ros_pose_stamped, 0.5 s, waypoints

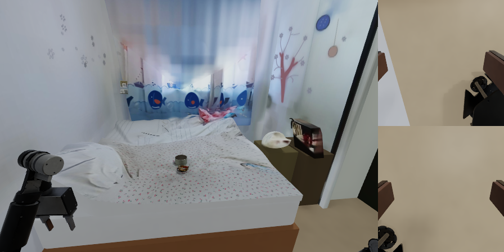R 467 -474 50, 28 0 -96, -2 -100 -1, 74. L 565 467 194, 4 -3 -100, 0 -100 3, 74. Base. Camera 117 -1 747, 94 -1 -33, 0 -100 0
right_pose: {position: {x: 0.4674, y: -0.4738, z: 0.0502}, orientation: {x: -0.990, y: 0.013, z: -0.142, w: 0.003}}
right_gripper: {position: 0.0740}
left_pose: {position: {x: 0.5652, y: 0.4671, z: 0.1938}, orientation: {x: 1.000, y: -0.002, z: 0.020, w: 0.015}}
left_gripper: {position: 0.0740}
base: {forward: 0.0000, left: 0.0000, turn_left: 0.000}

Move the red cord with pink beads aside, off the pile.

right_pose: {position: {x: 0.4673, y: -0.4737, z: 0.0501}, orientation: {x: -0.990, y: 0.013, z: -0.142, w: 0.003}}
left_pose: {position: {x: 0.5653, y: 0.4669, z: 0.1938}, orientation: {x: 1.000, y: -0.002, z: 0.020, w: 0.015}}
base: {forward: 0.0249, left: 0.0002, turn_left: -0.028}
